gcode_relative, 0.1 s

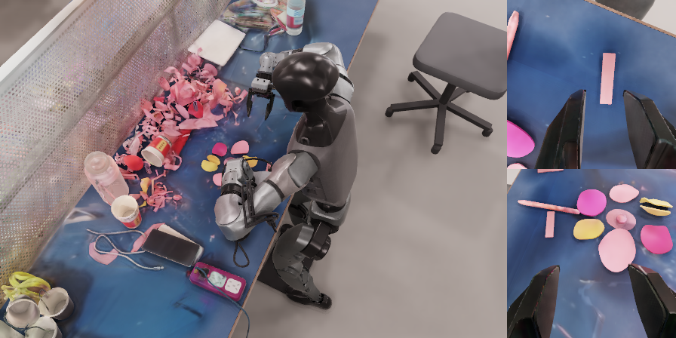R 233 -123 101, -18 82 -54, 98 21 -2, 50. L 99 126 60, -32 -14 -94, -39 92 0, 26. Camera -163 660 1158, 25 -48 -84, -89 -46 -1

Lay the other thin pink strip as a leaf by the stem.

T1 G91 G1 X0.0 Y0.0 Z0.0 A0.0 B0.0 C0.0 S50.2
T2 G91 G1 X0.2 Y-0.2 Z-1.4 A0.0 B-0.2 C-0.2 S26.2
